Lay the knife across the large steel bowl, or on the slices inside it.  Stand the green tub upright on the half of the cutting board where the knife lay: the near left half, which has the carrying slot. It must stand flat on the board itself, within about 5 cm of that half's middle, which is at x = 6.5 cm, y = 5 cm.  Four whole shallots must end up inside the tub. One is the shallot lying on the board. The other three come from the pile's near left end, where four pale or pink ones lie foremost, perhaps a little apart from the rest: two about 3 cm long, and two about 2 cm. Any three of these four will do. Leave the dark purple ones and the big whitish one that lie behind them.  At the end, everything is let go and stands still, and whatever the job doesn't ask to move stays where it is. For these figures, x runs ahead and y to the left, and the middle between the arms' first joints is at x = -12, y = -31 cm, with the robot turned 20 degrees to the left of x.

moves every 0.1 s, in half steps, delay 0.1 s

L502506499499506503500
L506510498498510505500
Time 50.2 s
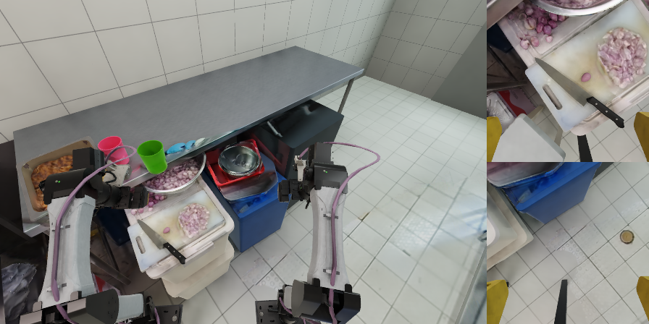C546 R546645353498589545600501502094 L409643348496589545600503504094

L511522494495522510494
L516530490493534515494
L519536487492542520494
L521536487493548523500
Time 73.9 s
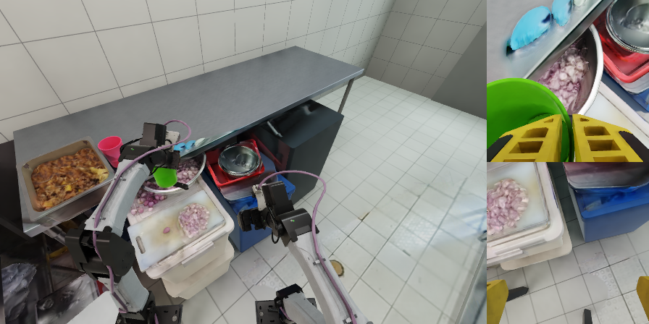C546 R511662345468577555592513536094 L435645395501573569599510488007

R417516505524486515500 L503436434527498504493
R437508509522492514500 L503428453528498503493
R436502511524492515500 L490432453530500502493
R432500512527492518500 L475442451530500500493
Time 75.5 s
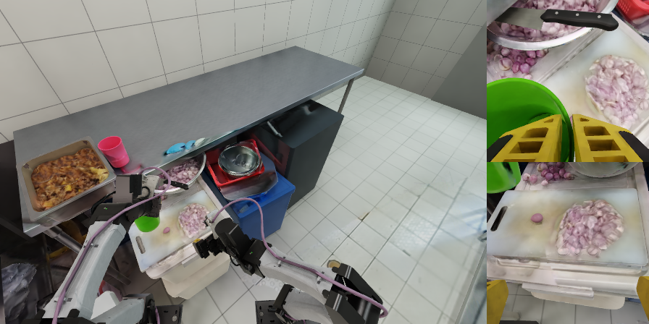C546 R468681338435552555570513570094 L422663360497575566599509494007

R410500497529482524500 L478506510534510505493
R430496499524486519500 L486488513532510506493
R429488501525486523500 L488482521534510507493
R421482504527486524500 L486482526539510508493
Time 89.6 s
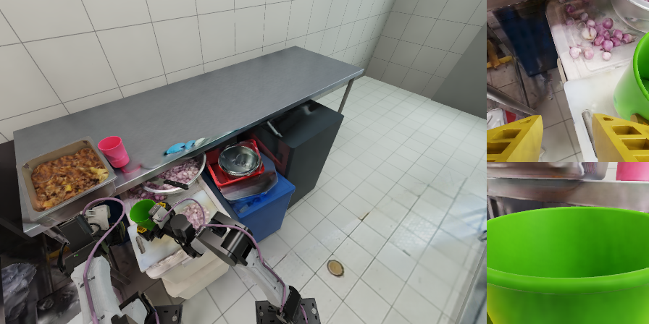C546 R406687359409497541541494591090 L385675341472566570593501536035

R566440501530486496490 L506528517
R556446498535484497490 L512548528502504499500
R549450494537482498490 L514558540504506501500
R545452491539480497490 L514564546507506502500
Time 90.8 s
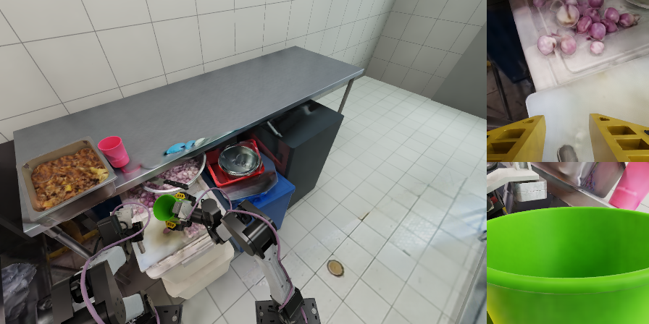C546 R428683364403500524521455586090 L390703358478565573596500529031

R553460495545482495490 L479516587513494506500
R547462490543482496490 L470496591515492507500
R553464488546480493490 L470484584517492507500
R560472490547478490490 L475488570513492506500
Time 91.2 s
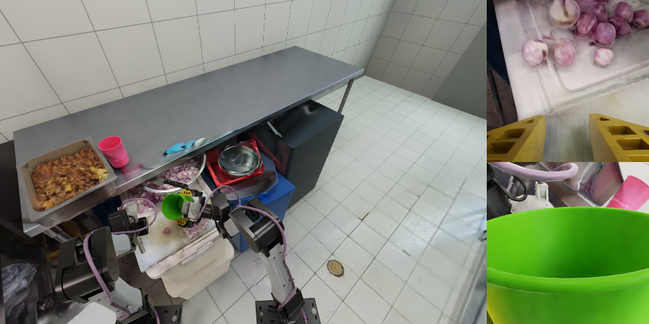C546 R436681366402500519515439578090 L387710368477565573595501530031

R565484493551476487490 L488492544510496503500
R563494491548478486490 L494494527505498502500
R545498485536480488490 L500492513
R533504478530482490490 L501494510
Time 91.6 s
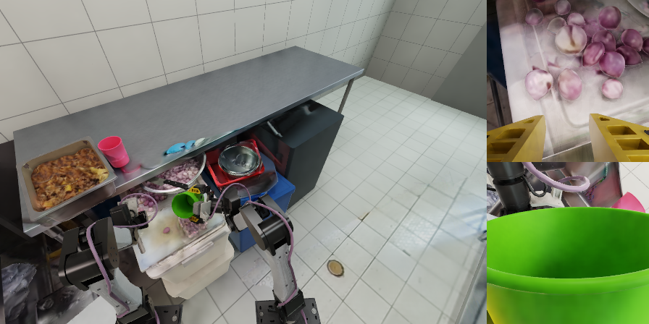C546 R446680369401502512506423563090 L385710374474562574595501532031

R526506478527482491490 L501494510
R525508481523484494490 L503494509
R525506485520488495490 L503496508
R524506490518490496490 L502498506
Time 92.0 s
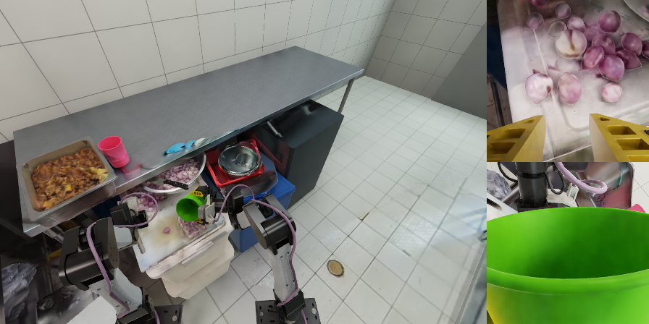C546 R448682368400506506498415553090 L385709375474561575595501532031

R519506487511492496490
R517508488509492495490
R518510490507492496490
R520512491507492496490
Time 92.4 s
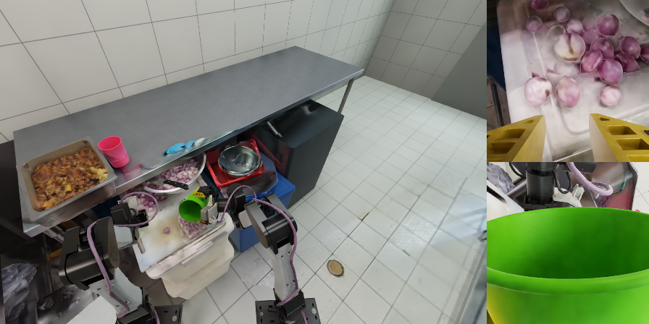C546 R450684368400507504496412546090 L385709375473560575595501532031

R516508490505494496490
R511506490503494497490
R509504489
R507502489
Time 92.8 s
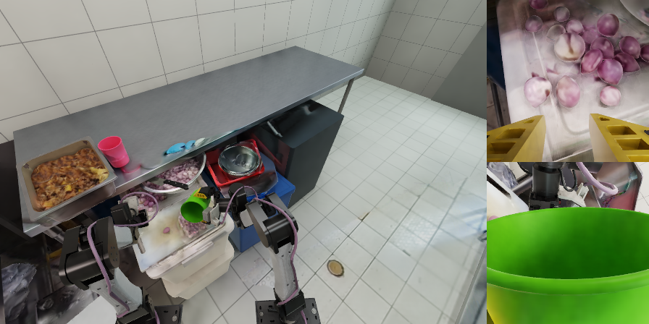C546 R452685368400508503494410543090 L385709375473560575595501532031

R507500489
R508498491
R508498491
R506496494
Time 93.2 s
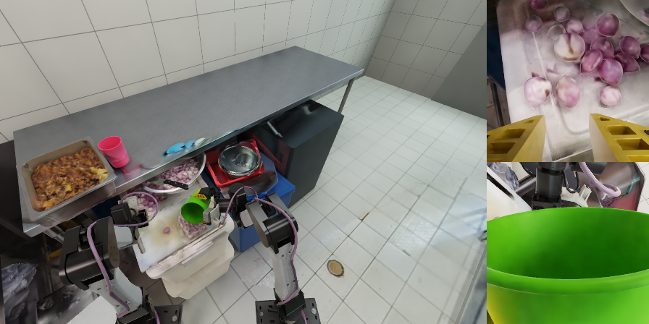C546 R452686367400509502493410543090 L385709375473560575595501532031

R502494495
R501490497
R500490500
R500494500
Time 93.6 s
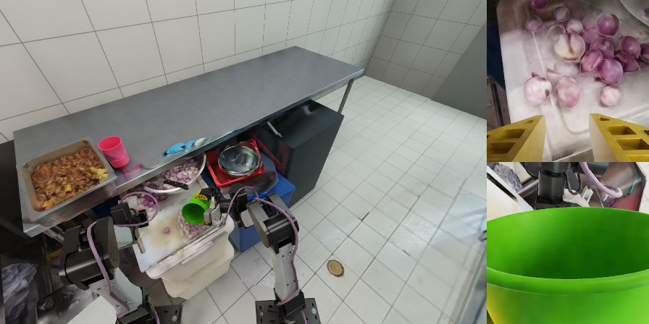C546 R453685367400509501492410544090 L385709375473560575595501532031

hold
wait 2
L499506504
L497508510500498500500
L493516522500494500500
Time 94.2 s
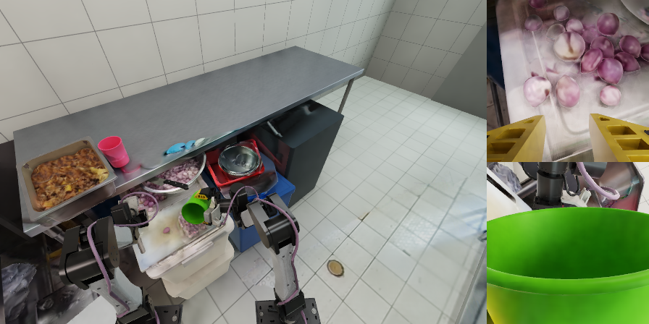C546 R453685366400509501492410543090 L385710376474561575595501532031

L489518531503492501500
L484518539504490501500
L482518540505490502500
L482510534505490502500
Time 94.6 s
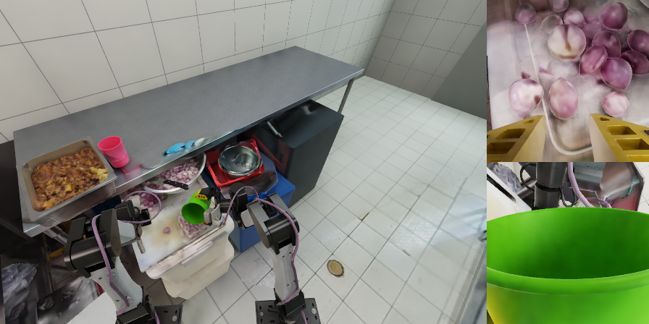C546 R453685366400509501492410544090 L384715380472563573594501534031

L486504526507492502500
L488496515507494502500
L492494509505496502500
L493492504
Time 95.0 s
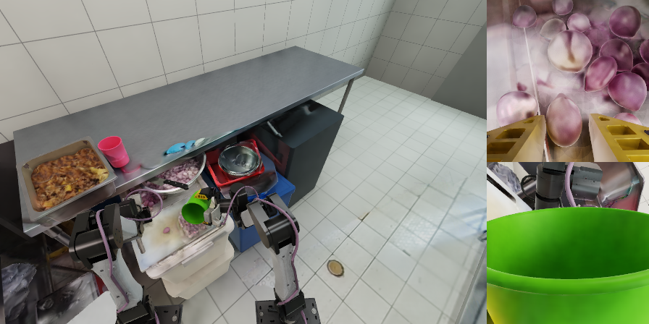C546 R453685366400509501492410544090 L383717383470562572593501537031

L495492504
L495494504503498501495
L495494504503498501495
L497494503503498501492
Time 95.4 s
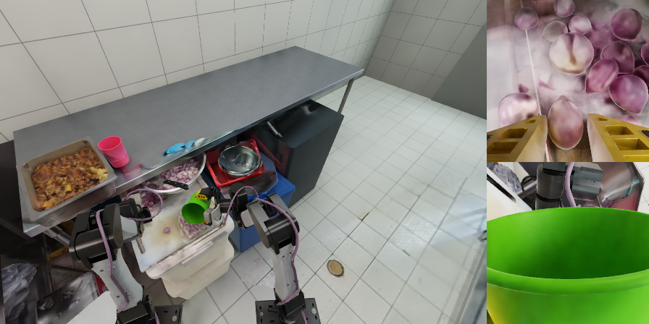C546 R453685366400509501492410544090 L382717384470562573593501538027

L498496501503498501492
L500498500502500499492
L500500500500500500492
L502502499500500500495
